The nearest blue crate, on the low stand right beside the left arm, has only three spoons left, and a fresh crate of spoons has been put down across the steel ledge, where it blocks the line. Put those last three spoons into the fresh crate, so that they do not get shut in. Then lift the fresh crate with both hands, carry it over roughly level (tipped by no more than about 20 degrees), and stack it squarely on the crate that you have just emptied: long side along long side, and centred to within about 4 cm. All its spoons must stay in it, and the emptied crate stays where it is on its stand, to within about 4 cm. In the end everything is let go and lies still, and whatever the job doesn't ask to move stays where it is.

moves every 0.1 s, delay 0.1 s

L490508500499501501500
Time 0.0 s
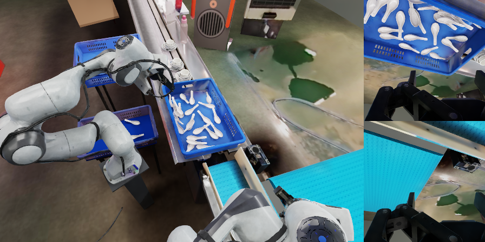C554 R593665282542585531441500580088e463626203 L483667427539587530439500579088e371627326

L479517500499502502500
L468525500499504504495
L460529500500505504495
L455529499501506504495
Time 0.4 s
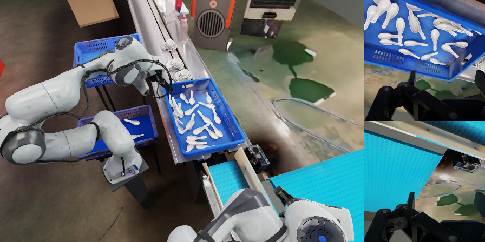C554 R593665282542585531441500580088e463626203 L479673428537589526440502580086e370627326

L464519497502505503500
L464519495503505502500
L463521495503505503500
L459526496502505503500
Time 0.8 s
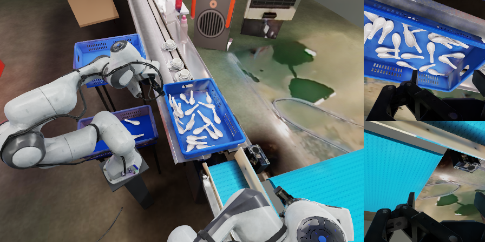C554 R593665282542585531441500580088e463626203 L468681428534591522444501583083e369632322

L467521496502505502500
L467522496503505502494
L466525496503505503494
L463529497502506504494
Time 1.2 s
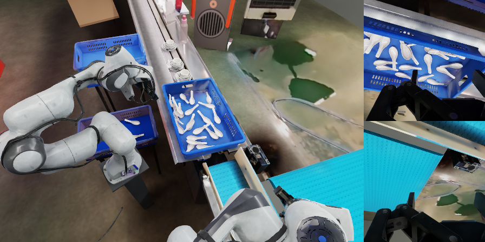C554 R593665282542585531441500580088e463626203 L460688428532593519446501584080e368636318

L470522497503505503500e494531482
L471524497503505502500e495530482
L471526497503505503500
L468531497502506503500
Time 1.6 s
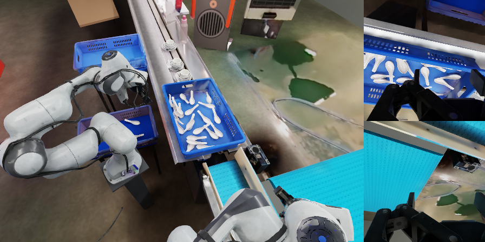C554 R593665282542585531441500580088e463626203 L451696429529594517450500586077e368640315

L475524497502505502500
L479524496502506501494
L482525496502507501494e444585524
L488523496502506500494
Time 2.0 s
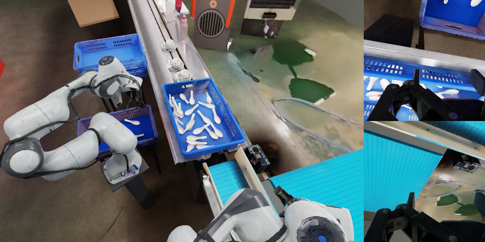C554 R593665282542585531441500580088e463626203 L437708430522597514453498588072e362649317

L494523496502506498500
L492525499503505499500
L495516500503503498500
L496517501503503498500e488576509
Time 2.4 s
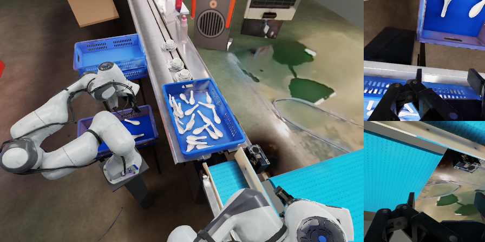C554 R593665282542585531441500580088e463626203 L432719429521597510459500591071e351668324

L491521504504503500500e496566504
L492517504504502501500
L493522503503504501494e502544498
L491526504503505502494e505531493
